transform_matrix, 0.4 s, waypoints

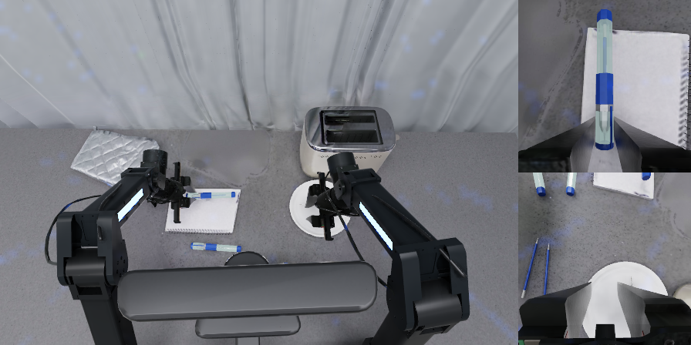R 359 -156 132, 11 37 -92, 99 -4 11, 31. L 457 168 67, 21 -37 -90, -97 2 -23, 18. Camera 70 -19 929, 47 -1 -89, -6 -100 -2
right matrix: -0.004 0.993 0.114 0.359 0.927 -0.039 0.372 -0.156 0.374 0.107 -0.921 0.132; gripper: 0.031
left matrix: -0.100 -0.973 0.209 0.457 -0.928 0.015 -0.372 0.168 0.359 -0.231 -0.904 0.067; gripper: 0.018

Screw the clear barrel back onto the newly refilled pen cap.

right matrix: -0.005 0.993 0.114 0.359 0.927 -0.038 0.373 -0.156 0.375 0.107 -0.921 0.132; gripper: 0.032
left matrix: -0.038 -0.998 0.049 0.460 -0.922 0.016 -0.387 0.192 0.386 -0.060 -0.921 0.044; gripper: 0.000
